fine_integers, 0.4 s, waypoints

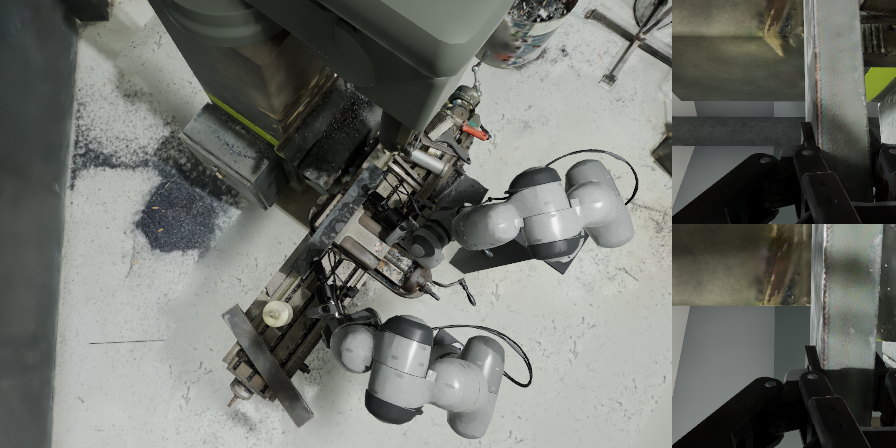R 567 -1 49, 99 -17 0, 0 0 -100, 25. L 567 276 48, 82 -57 0, -1 0 -100, 26. Camera 414 355 1410, 11 -14 -98, -79 -61 0
56654,-102,4890,-11236,13348,-13303,2541,56729,27573,4839,-8628,16441,-16437,2552

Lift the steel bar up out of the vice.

56349,-281,4793,-11237,13330,-13387,42,56371,27448,4643,-8585,16477,-16454,37
